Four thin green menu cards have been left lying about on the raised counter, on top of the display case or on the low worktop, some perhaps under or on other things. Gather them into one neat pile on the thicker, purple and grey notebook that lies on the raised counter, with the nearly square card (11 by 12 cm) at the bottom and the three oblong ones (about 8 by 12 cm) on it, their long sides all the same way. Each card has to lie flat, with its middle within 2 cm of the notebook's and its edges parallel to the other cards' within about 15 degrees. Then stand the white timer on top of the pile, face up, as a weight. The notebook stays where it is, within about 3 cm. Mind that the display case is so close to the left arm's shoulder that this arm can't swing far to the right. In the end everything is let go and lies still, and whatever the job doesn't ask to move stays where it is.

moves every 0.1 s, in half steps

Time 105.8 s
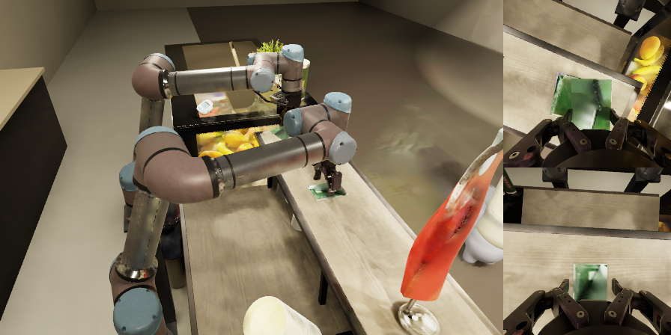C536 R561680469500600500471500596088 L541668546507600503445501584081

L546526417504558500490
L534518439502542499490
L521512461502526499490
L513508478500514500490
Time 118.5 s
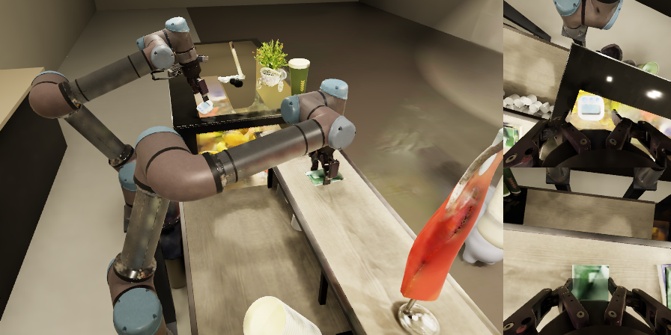C536 R558673475500600500465500594075 L449651585522597513447500584088

R501500504
hold
hold
hold
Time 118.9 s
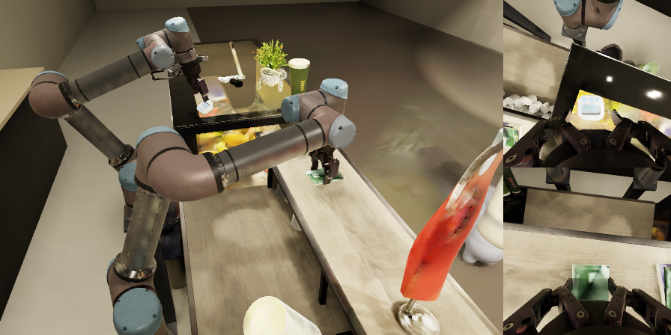C536 R558673476500600500465500594075 L449651585522597513447500584088

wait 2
R500500511
R498496548
R491492601
R478488660
R457488711
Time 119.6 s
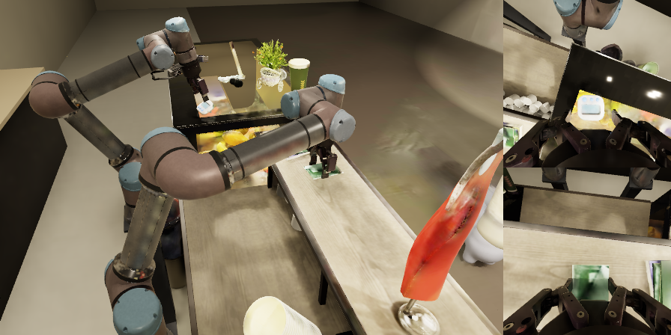C536 R558672486500600500465500594075 L449651585522597513447500584088

R434494744
R439498697
R422504699
R410510689
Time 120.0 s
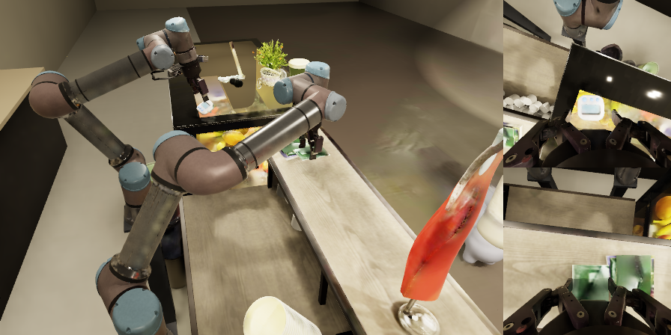C536 R550671512500600500465500594075 L449651585522597513447500584088

R405514678
R414514646
R437512601
R459508559
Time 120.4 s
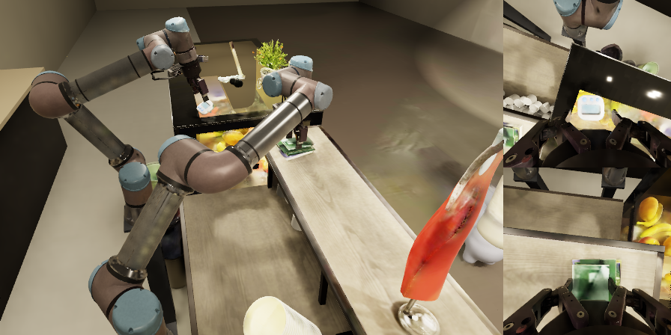C536 R541673530500600500465500594075 L449651585522597513447500584088

R478504530
R489502515
R494500507
R497500503
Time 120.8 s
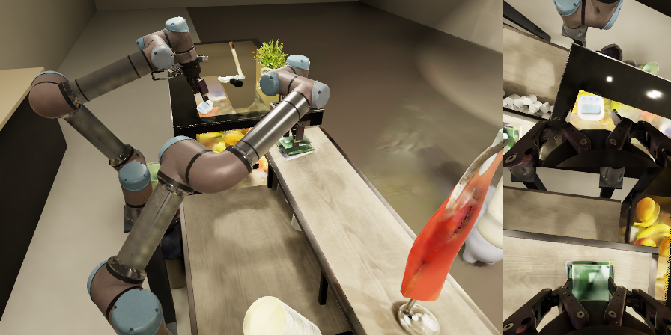C536 R539673533500600500465500594075 L449651585522597513447500584088

hold
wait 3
R499512498
R497522497
R497526499
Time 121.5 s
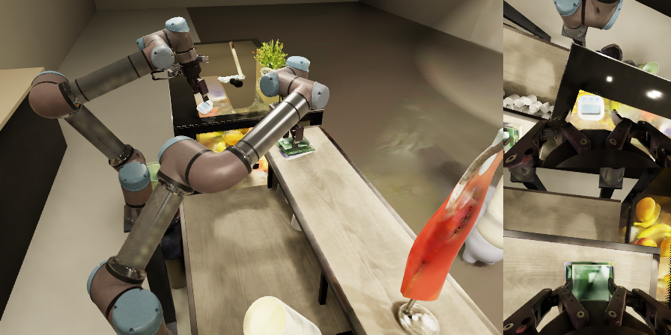C536 R538675533500600500465500594075 L449651585522597513447500584088

R497520499
R497514499500498500514
R499508498500498500514
R500504500500498500514
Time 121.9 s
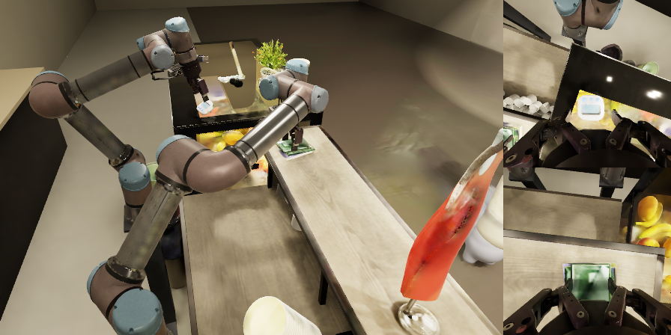C536 R538677533499600500465500594075 L449651585522597513447500584088

R500500500502498499514
R500486500502500499512
R500474500
R506448467503500492500
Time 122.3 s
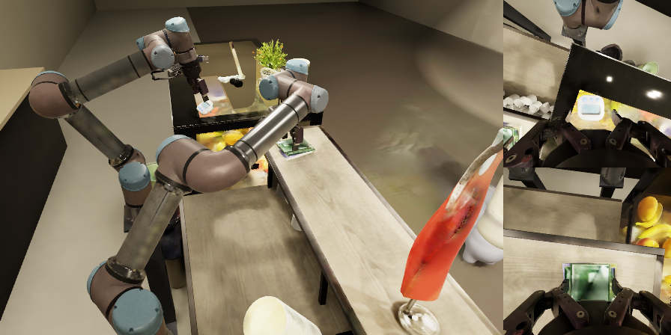C536 R538676533500600500465500594088 L449651585522597513447500584088

R511426435507500484500
R518412405509500473500
R522404383512500465500
R523402370510500470500
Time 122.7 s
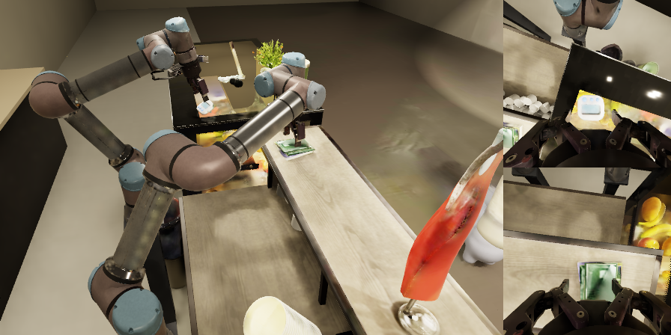C536 R540667524508600503465500593088 L449651585522597513447500584088

R523400364508500477500
R522400360506500487500
R522400360503500492500
R522400360
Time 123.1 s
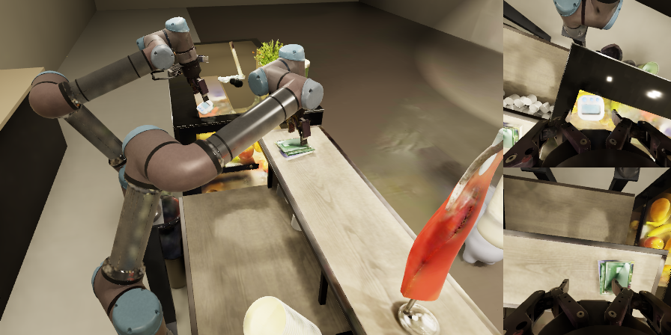C536 R543655507516599506464500593088 L449651585522597513447500584088

R519402359
R519402359
R519402359
R515424391
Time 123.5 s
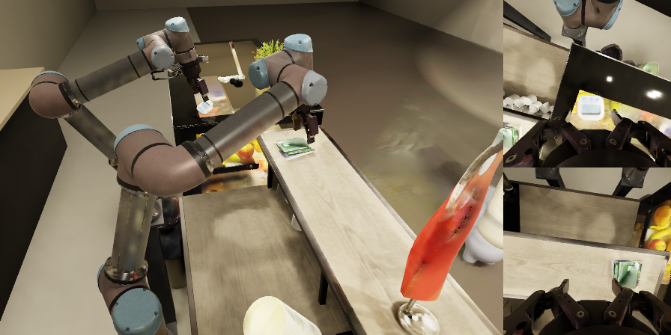C536 R545643491516598506464500593088 L449651585522597513447500584088

R509446425
R506466457
R502482478
R502490488
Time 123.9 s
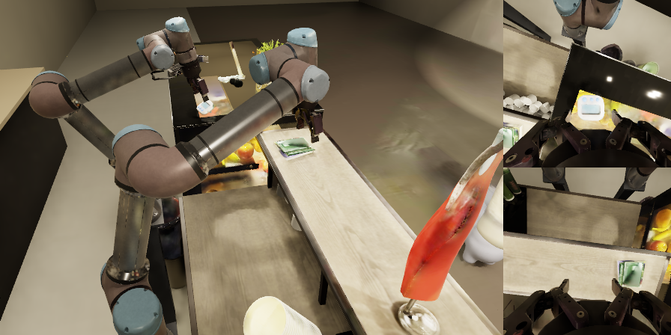C536 R546638484516598506464500593088 L449651585522597513447500584088

R500494496
hold
hold
hold
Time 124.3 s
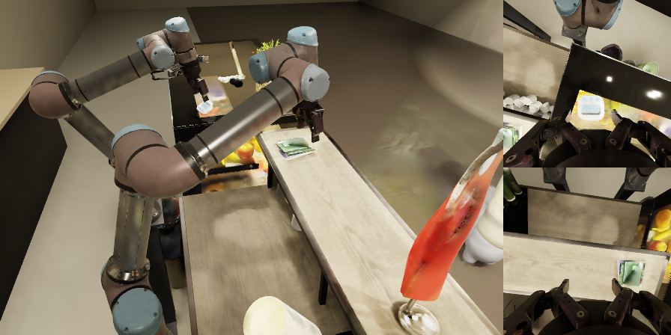C536 R546638483516598506464500593088 L449651585522597513447500584088

R499504503
R499504503
R499504503
R501504502
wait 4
L503512503
L504524505
L507536508
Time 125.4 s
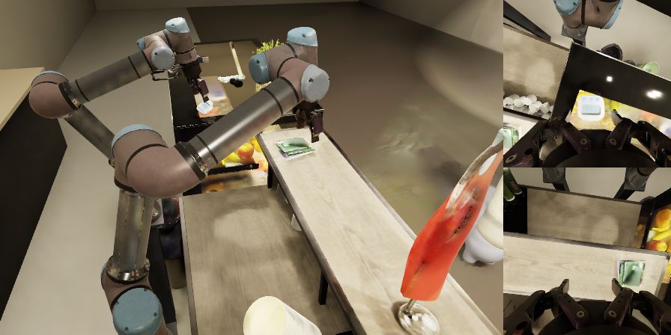C536 R546638484516598506464500593088 L449652585522597514447500584088

L508542510
L506538509
L507540508
L507542508
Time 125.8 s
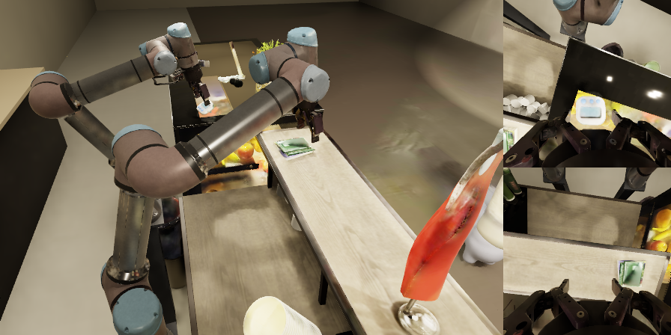C536 R546638484516598506464500593088 L450656586522597514447500584088

L509544507
L509546507
L509540505
L508534503
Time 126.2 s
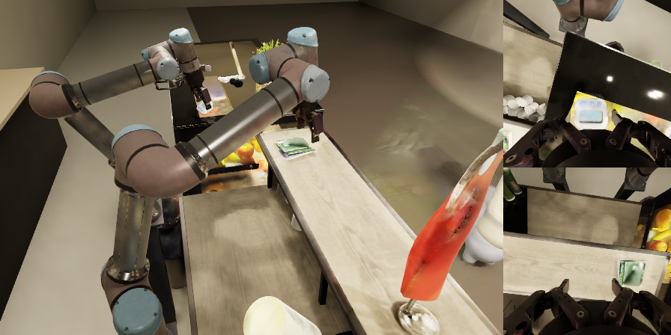C536 R546638483516598506464500593088 L451661587522597514447500584088

L505524502500502500460
L503516503500502500460
L503510501500502500460
L501506502
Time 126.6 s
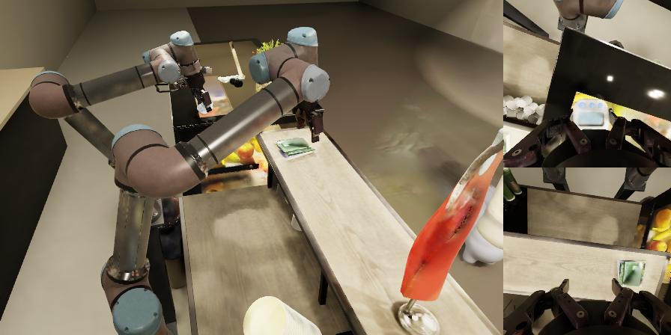C536 R546638483516598506464500593088 L452663587522597514447500585075

L500504500500500500460
L500504500500500500460
L500490500500500500460
L498476501
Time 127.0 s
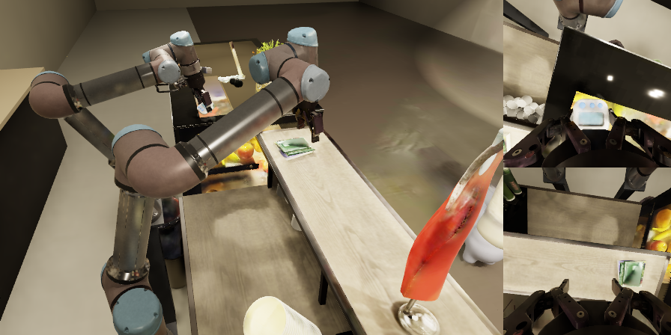C536 R546638483516598506464500593088 L452663587522597514447500585075

L520452475500508500490
L545430450500516500490
L567416424500530500490
L580408410500542500490
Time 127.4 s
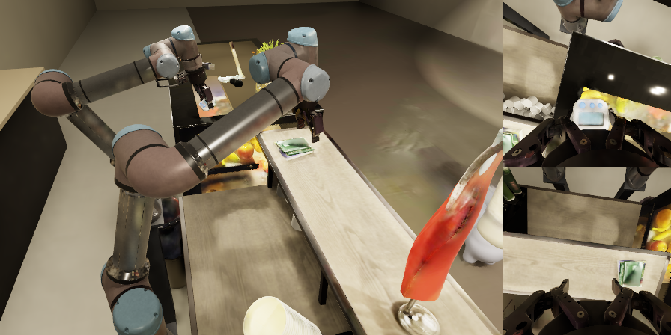C536 R546638483516598506464500593088 L456656582523597512452500588075

L565426425500536500490
L546448447500526500490
L526470468500516500490
L513484484500508500490
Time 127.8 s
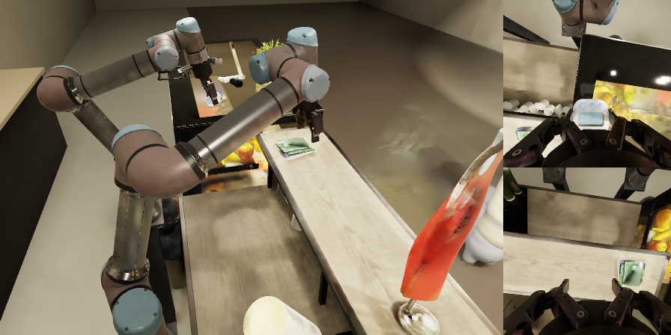C536 R546638483516598506464500593088 L462649575524596509463500593075

L508492493
L503496497
hold
hold
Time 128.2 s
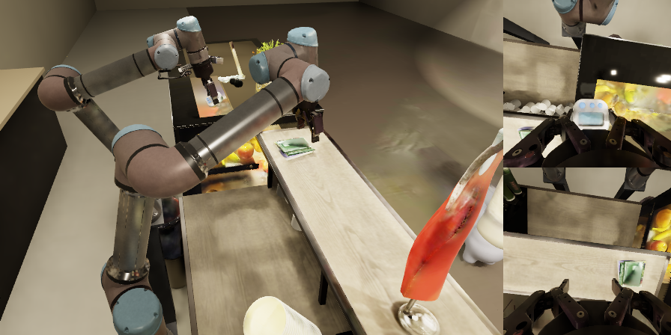C536 R546638483516598506464500593088 L463648574525597509465500594075

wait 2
L523502497
L584504488
L673510465
L769526429
L736524434
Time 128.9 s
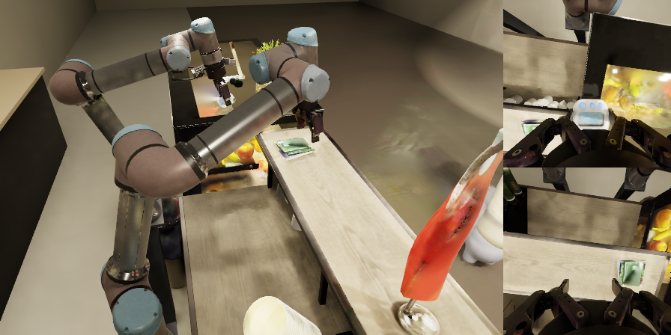C536 R546638483516598506464500593088 L480649571524597509465500594075

L790546391
L716540410
L757562367
L694552392
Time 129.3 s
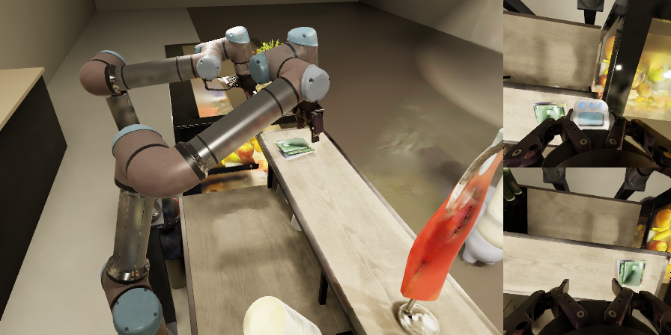C536 R546638483516598506464500593088 L510655559524597509465500594075

L721572353
L665558385
L670568365
L640562382
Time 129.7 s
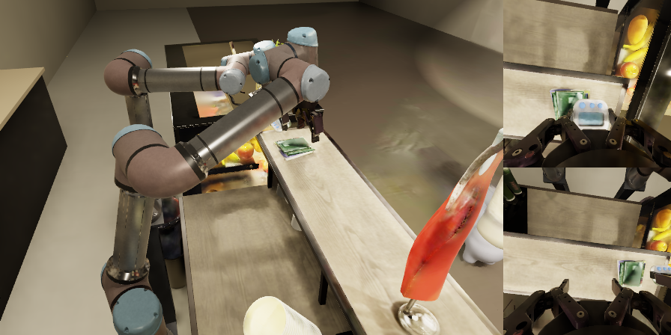C536 R546638483516598506464500593088 L533662544524597509465500594075

L604548409
L566532439
L536518466
L517508484
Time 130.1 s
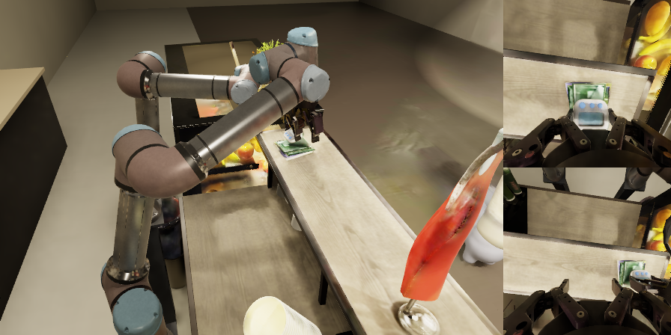C536 R546638483516598506464500593088 L542667535524597509465500594075

L508504493
L505502496
hold
hold
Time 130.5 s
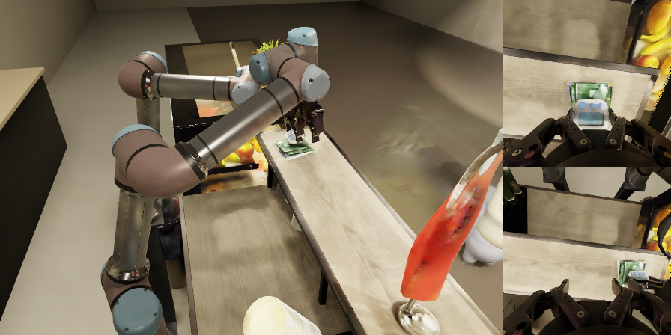C536 R546638483516598506464500593088 L543667535524597509465500594075

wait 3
L499508503
L499520503
L499522503
L496524501
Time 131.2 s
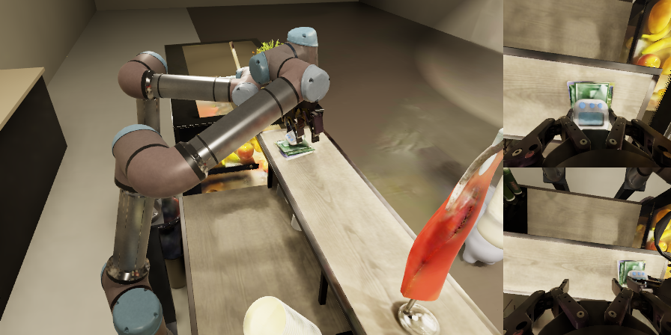C536 R546638483516598506464500593088 L543668535525596509465500594075

L496518501501500502514
L498514501501500502513
L498508501501500502513
L498506501500500500513
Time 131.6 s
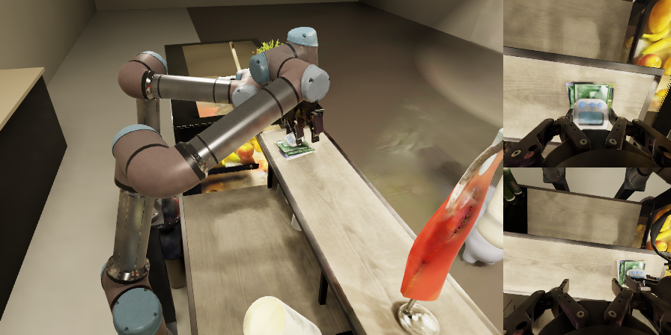C536 R546638483516598506464500593088 L543670535524597509465500594082

L490472497500500500511
L483440494
L457410500
L436384506
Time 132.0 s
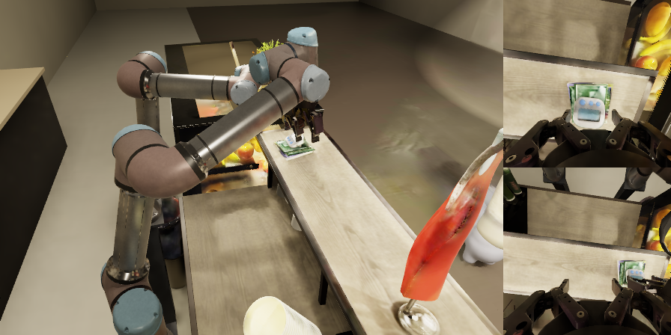C536 R546638483516598506464500593088 L541665534524597509465500594088

L417376514
L404372519
L422402516
L444432511
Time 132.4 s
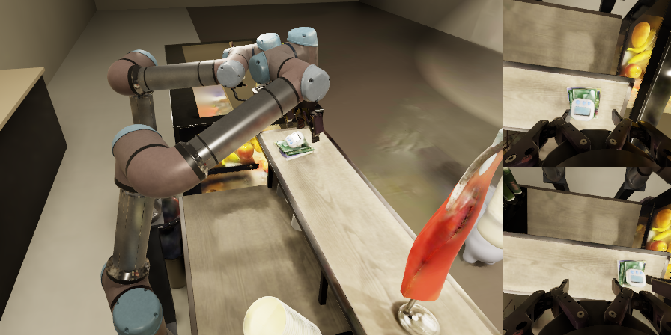C536 R546638483516598506464500593088 L532651536524597509465500594088

L466460507
L483478505
L491488504
L496492501
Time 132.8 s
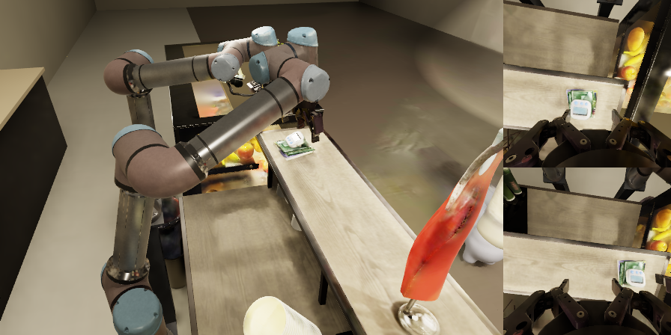C536 R546638483516598506464500593088 L528647537524597509465500594088

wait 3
L502504499
L502504499
L502504499
L502504499
L502504499
L500504500
